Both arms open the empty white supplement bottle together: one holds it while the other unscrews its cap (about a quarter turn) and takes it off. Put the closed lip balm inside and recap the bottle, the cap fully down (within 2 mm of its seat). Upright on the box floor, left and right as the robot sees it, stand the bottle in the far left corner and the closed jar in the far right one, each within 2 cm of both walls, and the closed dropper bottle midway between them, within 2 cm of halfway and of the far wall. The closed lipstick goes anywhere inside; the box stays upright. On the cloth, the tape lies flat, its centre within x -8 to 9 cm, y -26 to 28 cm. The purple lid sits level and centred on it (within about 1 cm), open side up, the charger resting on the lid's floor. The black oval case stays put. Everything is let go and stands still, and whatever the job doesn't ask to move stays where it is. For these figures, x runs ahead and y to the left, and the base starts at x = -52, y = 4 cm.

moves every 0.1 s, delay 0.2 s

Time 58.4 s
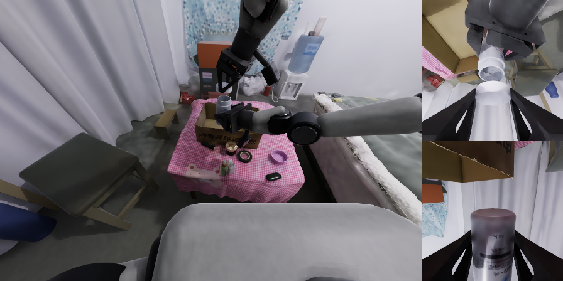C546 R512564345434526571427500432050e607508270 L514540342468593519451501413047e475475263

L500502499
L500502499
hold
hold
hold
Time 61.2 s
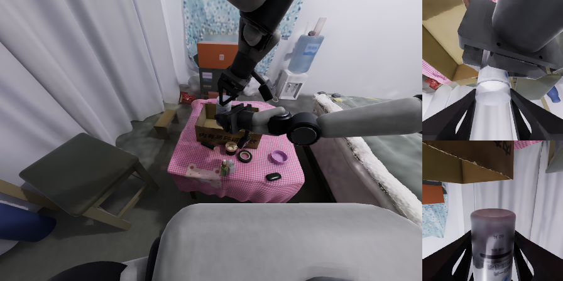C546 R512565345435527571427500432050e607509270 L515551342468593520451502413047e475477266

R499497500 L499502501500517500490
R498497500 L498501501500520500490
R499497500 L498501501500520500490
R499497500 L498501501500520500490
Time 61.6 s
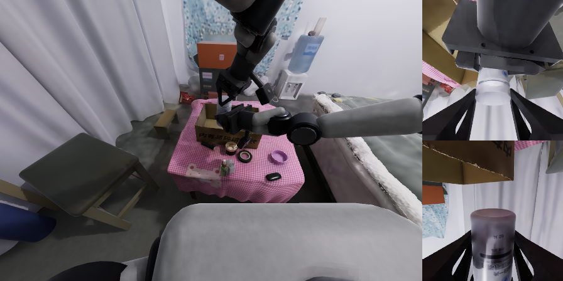C546 R512566345435527571426500432050e607509270 L515551342473593527433502426047e471476264

R499497500 L498501501499520500490
R499498499 L499502501499521500490
L499502501500521500490
L499502501500520500490
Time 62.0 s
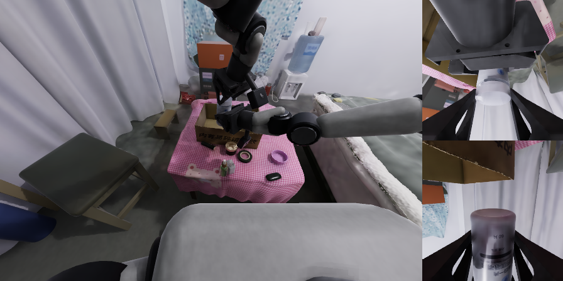C546 R512565345435527571426500432050e607509270 L515551342482593533414501448047e466477262

R499499499 L499503501499520500490
R499499499 L499503501499521500490
L500503501499521499490
L499503501499520499490
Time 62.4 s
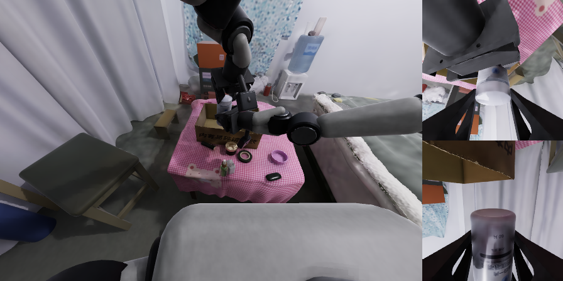C546 R513565346435527571426500433050e608509270 L515551342492592538403501476047e461478262

L499503501499520500490
L499503501500520500490
L499504501500520500490
L499504501499520500490
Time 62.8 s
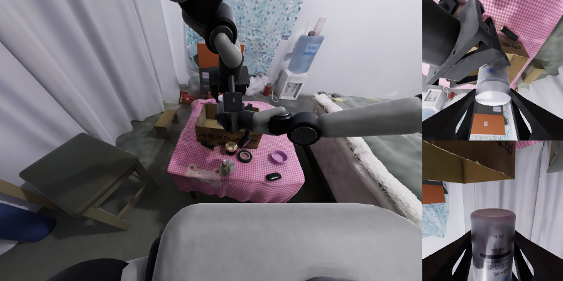C546 R513565346435526571426500433050e608509270 L515551342503592539400501504047e457480263

L499504501499520500490
L499504501499516500490
L499505501499512501490
L499499501499506501490
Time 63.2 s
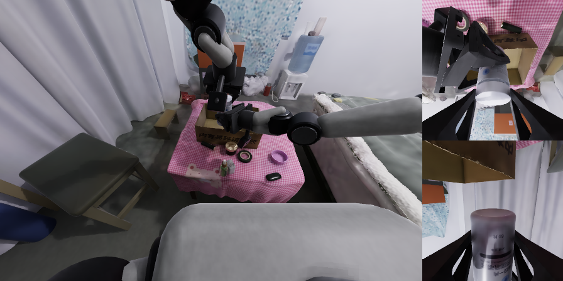C546 R513565346435526571426500433050e608508270 L515551342513592536405502530047e455482265

L499494501
L500488501
L500483501
R501503500 L501487501
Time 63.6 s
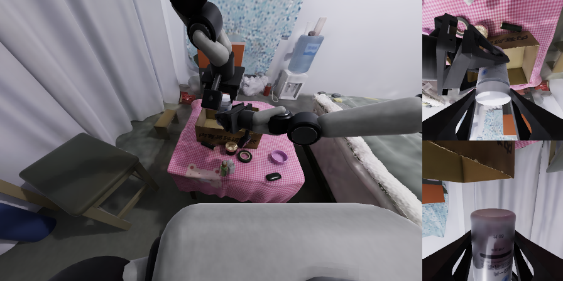C546 R512564345434526571427500432050e608508270 L515550342515593534407502535047e454482266

R502505501 L502490502
R503506501 L503493502
R503505501 L504493502
R503505501 L504493502
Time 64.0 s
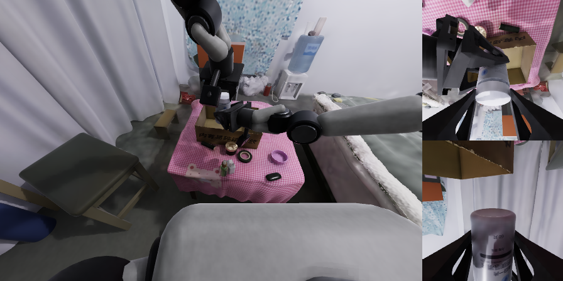C546 R511563345434524571427500432050e607508270 L514548342513593533406501535047e455482266

R502504500 L503493501
R502504500 L503493501
R502505500 L503494501
R502505500 L503495501
R502506499 L503496500
R502506499 L503496500
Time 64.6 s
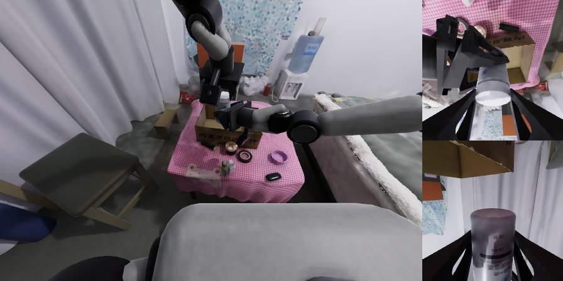C546 R511562346434524571427500432050e607508270 L514548342513593533406501535047e455482266

R502507499 L503497500
R502507499 L503497500
R502507499 L503497500
R502508499 L502498500
R502508499 L502498500
R502508498 L502498500
R502508498 L503498500
R503508499 L502498500
R503508499 L502498500
R502509499 L502499500
R502509499
R502509498497501499490 L502499500
R502509498 L502499500
R502509499 L502499500
R502509499
R502509499
R502509498
R502509498498501499526
R502509498498501499526
R502509498497501499524
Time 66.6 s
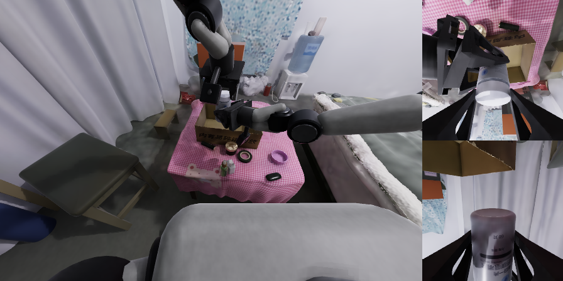C546 R511561346434523571427501432051e607508270 L514547342514593534407501535047e455482266

R501502500499501499506 L490510501499499503490
L489510501499499503490
R501498502 L491508500
R502498503 L494506500
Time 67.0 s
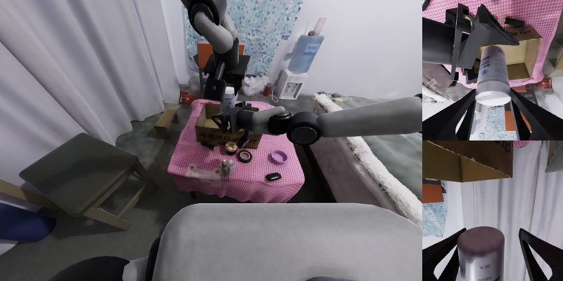C546 R511564345434526571427500432074e607508270 L517544342517592535407503537047e455481266

R508498496 L497504500
R514499488 L498502500
R526502487496503498500 L497506505500497500490
R533500491493506496500 L496509511500494500490
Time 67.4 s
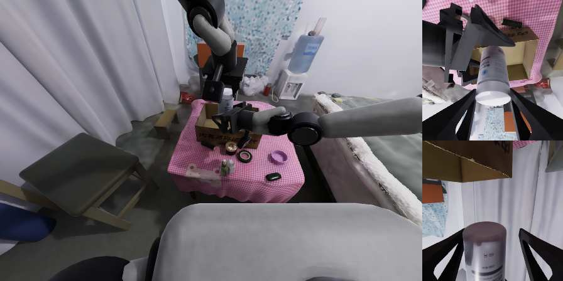C546 R514565343435527571426500432074e608507267 L516545342516592535407502537047e455482266

R532500503489509494500 L494515521499488500490
R527503512487510493500 L496518528499485500490
R514499510493505496500 L498513518499491500490
R514498511494505496500 L499514516499491499490
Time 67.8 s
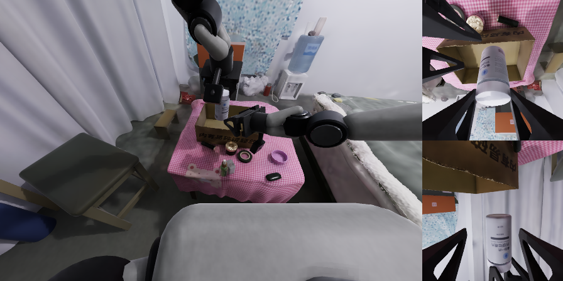C546 R524567341445542572420496440074e610504259 L513550350509592537403501522047e457483269

R518503511490508494500 L497516524500487499490
R516499513493507495500 L496514523500488499490
R514498512493507495500 L497518520498488500490
R517504512489508494500 L496518526499486499490
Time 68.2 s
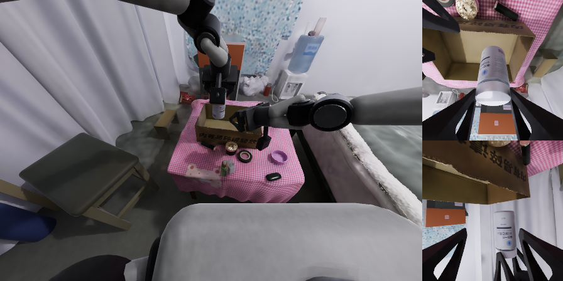C546 R530567346454553571415496448074e609501259 L511556359504592538400501508047e460486275

R514499513492506495500 L497515523500488499490
R514499512493506495500 L497518520499488499490
R517503512490508494500 L497518525499486500490
R514500512492507495500 L497516522499488500490
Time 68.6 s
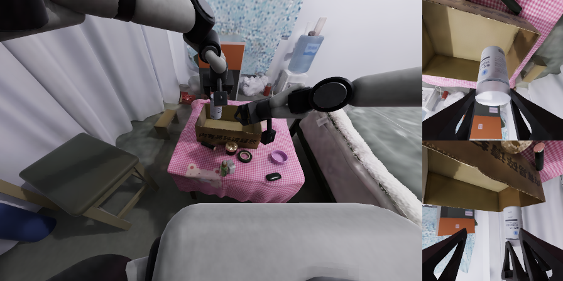C546 R536570349465566567410496456074e608499260 L509562368497592538400501490047e463491282

R512499511493506495500 L499517521499488499490
R515502510490507494500 L500516526500486498490
R513500511492506496500 L500513523500489498490
R508498509495505497500 L500516519499490499490
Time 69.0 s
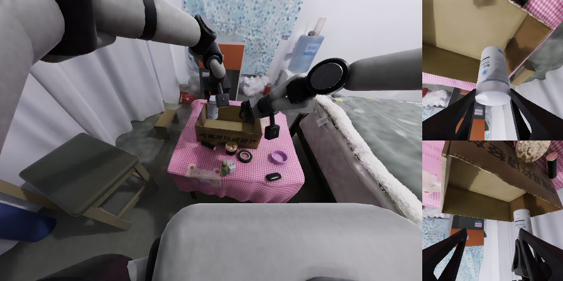C546 R543571354477577560406499466074e605498264 L505568379489592537404500471047e467496288

R507500505495504497500 L500514520499489499490
R506498506496503498500 L500513520500489499490
R504497505 L501510512500493499490
R502498502 L502508510500495499490
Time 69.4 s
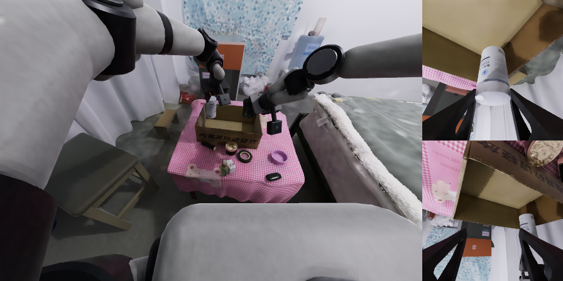C546 R546572356484582555404500472074e603498267 L504574387484592535410500457047e471503294

L501505511500495499490
L499505511500494499490
L500505508500496500490
L501504507500497500490
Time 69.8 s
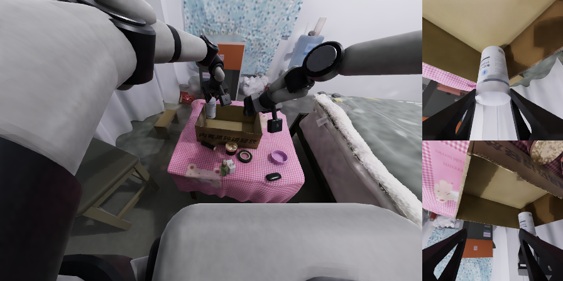C546 R546572357484582555404500472074e603498267 L503577391482593533413501450047e475507297

L502504504
R500498501 L502506502
L501506502
L500505502500499500490
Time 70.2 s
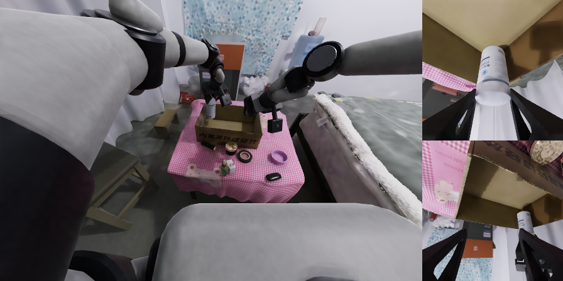C546 R546572357484582555404500472074e603498267 L503579392481593532414501448047e477509298

L501502502
hold
L502499501
L501499501
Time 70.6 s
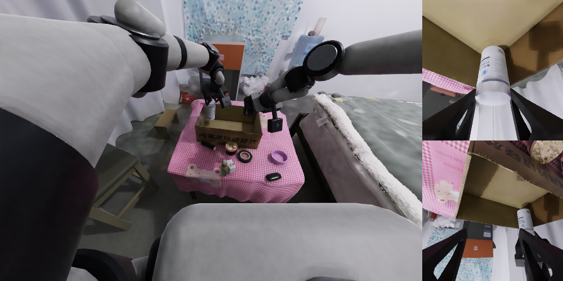C546 R546571357484582555404500472074e603498267 L503581392481593532415500448047e477510299

L501499501
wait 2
R499492499 L500505503
R498483498 L499511506501500498490
R488478491 L499518505
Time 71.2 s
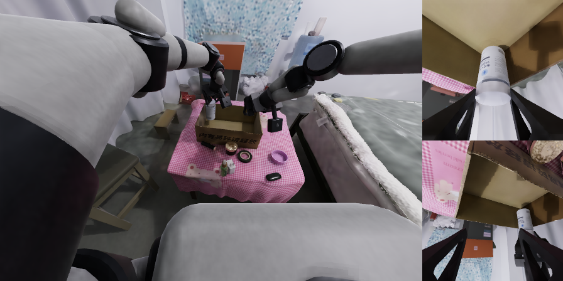C546 R546571356484582555404500472074e603497267 L503581393480593532415500447047e477511299

R481479484 L499520503
R482486483 L500515502
R481490483501500499496 L501510501
R478493480 L501506500
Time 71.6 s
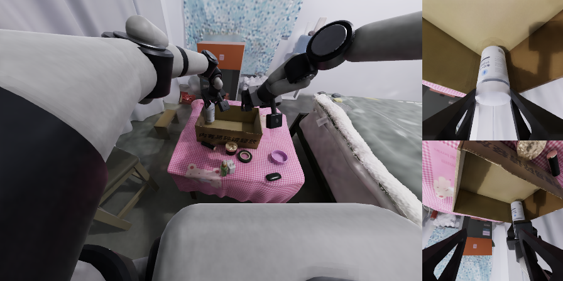C546 R540563352484582555404500472074e602494264 L502588394482593533415502448047e478514300

R473493477 L500505500
R477507479 L500505500
R480521481 L500505500
R483527482 L501505500
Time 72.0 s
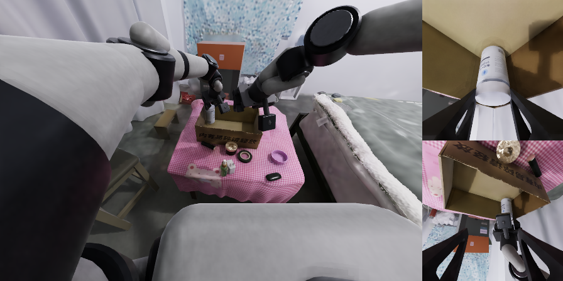C546 R531560345485581557404502473071e600492263 L502590395482593533415503447047e478515301

R490531490 L500503500500500500514
R496536496 L499501500500500500512
R500541497 L499500500500500500511
R499540497
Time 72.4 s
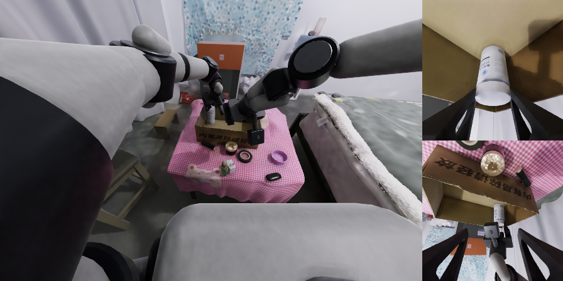C546 R527572340485581556404501473071e600494267 L503591395482593533415502447056e478516301

R498539498
R499537498
R499535497 L500490499
R500533500 L499481499
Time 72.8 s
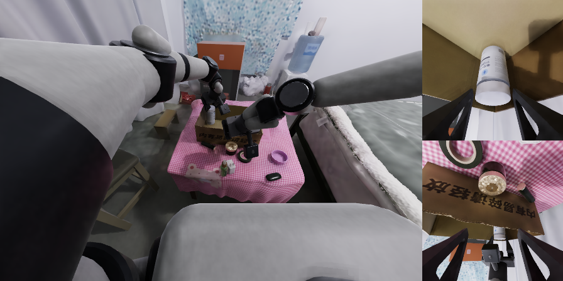C546 R526586339485582555404501472071e599500273 L503591395483593533415503448057e478515301

R500526499 L497471493
R499517498 L493464489
R499510499 L491464489
R500506500e503507502 L484473482
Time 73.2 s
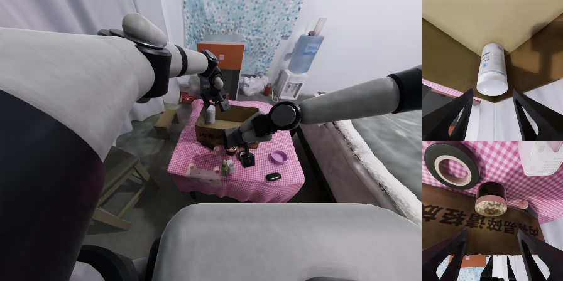C546 R526596339485582555404501472071e599505277 L503583392484593533414503448057e475510298

R501505499e504506501 L481481473
R501502500 L479483471
L485484484
L485490482
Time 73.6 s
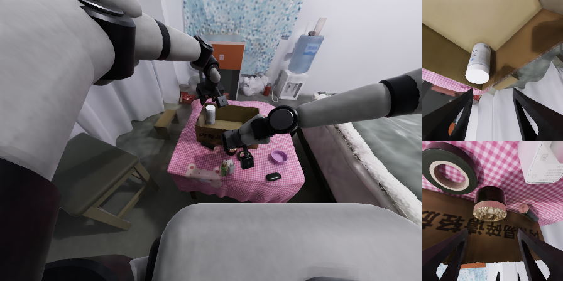C546 R525597339485582555404500473071e599506278 L497575383482593532414502448057e467501292

R502501499 L484496473
L481497466
L484493480
L485494481
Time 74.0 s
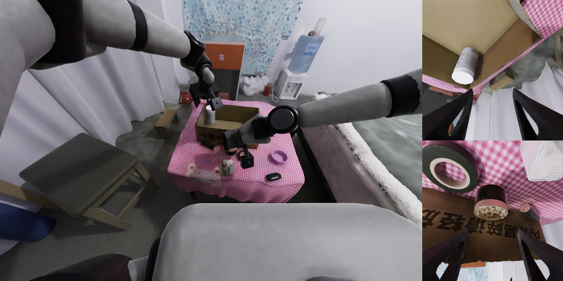C546 R526597340485582556404501473071e599506278 L491573373482593532414502449057e461495285

L487496478
L487498475
L487495482
L491496487
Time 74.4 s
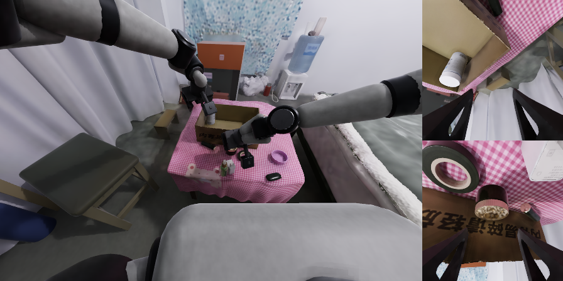C546 R526597340485582556404501473071e599506278 L485572365482593532414502448057e455491277

L494498489
L495499489
L495499490
L496498492e492499493
